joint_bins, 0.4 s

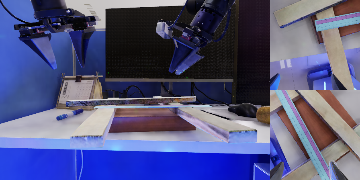R joints 16 97 85 -51 -22 -39, 376 -129 160, 27 47 -84, 86 -51 -1, 59. L joints -33 87 76 -55 -8 -18, 315 128 169, 38 -11 -92, -23 -97 2, 68. Camera -24 -12 125, 100 -2 -5, -2 -100 0

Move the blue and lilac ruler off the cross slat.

127 150 142 120 113 91 150 154 102 120 126 150 180 201
